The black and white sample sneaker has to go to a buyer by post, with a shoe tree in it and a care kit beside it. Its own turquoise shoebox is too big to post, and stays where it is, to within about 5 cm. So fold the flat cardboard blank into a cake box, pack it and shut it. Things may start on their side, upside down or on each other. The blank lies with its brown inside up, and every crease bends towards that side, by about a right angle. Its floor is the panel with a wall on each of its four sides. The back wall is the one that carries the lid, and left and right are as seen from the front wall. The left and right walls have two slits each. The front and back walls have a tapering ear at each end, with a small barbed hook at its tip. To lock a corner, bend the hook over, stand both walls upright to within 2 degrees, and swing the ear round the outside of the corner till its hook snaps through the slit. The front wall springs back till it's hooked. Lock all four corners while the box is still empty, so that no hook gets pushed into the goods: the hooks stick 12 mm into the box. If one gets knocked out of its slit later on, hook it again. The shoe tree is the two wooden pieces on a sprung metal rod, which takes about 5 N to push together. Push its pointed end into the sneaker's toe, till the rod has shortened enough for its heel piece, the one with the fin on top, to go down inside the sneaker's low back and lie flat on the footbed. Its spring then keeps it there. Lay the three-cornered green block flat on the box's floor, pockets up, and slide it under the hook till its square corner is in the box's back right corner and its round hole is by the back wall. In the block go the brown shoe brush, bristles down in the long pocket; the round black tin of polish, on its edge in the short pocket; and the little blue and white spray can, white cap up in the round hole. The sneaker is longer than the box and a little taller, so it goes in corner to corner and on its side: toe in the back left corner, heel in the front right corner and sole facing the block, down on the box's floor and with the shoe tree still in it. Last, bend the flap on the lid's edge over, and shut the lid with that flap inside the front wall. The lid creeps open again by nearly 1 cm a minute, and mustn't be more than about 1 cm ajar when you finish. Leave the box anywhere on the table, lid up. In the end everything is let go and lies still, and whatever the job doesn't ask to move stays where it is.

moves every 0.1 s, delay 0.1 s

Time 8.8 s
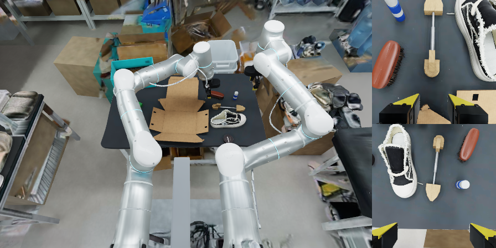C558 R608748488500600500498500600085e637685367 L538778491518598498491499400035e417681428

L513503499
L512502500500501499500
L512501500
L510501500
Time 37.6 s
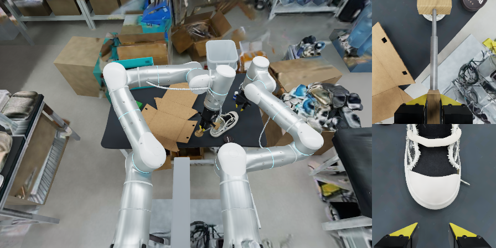C558 R593799475489599491434499575037e640717360 L519761408477595478567499426014e415662421

R496514496 L507512506
R496515495 L507513506
R496516495499499500500 L508513506
R496516496 L508513507500499501490
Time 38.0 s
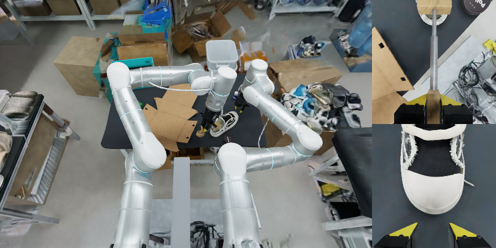C558 R593804474490599491434500575037e640719359 L522766410477595478567499426014e418664422

R496515496 L508513507
R496510497 L505509504
R496507496 L505508505
R496505497 L507509507
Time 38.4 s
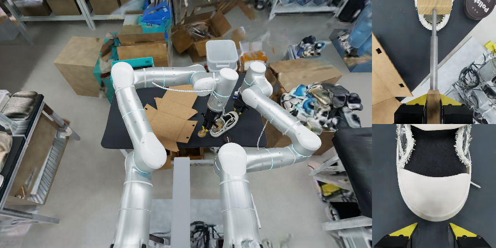C558 R592808473490599491434500575037e640721359 L524770412477595478568500426014e422665424

R495506496 L509511509500500499490
R495506496 L510511508
R495506495 L508511508501500500490
R496505496 L506509506
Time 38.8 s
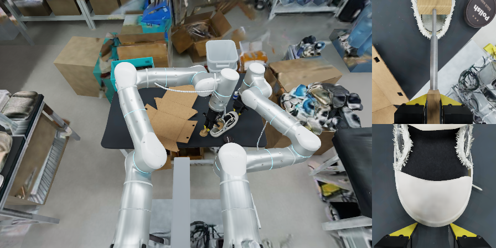C558 R591809473490599491434500575037e640721359 L527773415478595479568499426014e424667425

R497503497 L507508506501500498490
R498502498 L509509508502500497490
R498502499 L507511508503500497490
R498502499 L507512507503500497490
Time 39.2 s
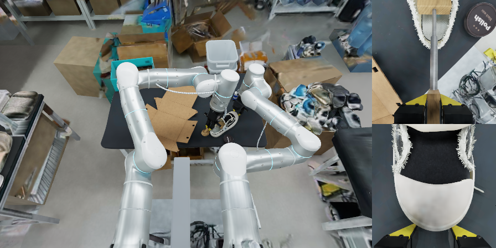C558 R590810472490599491434500575037e640722358 L531777418481596481568499426014e425668426

R498502499 L506511506503500498490
R498501499 L504509503
R499501499 L506509503502501498490
L507510506503500496490
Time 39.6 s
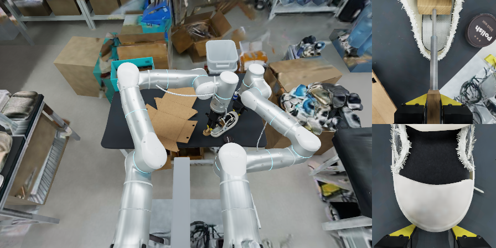C558 R590810472490599491433500575037e640722358 L534780421485598485568500426014e426669426

L506511506503500497490
L505512507503500497490
L507511507503500497490
L503509503502500498490
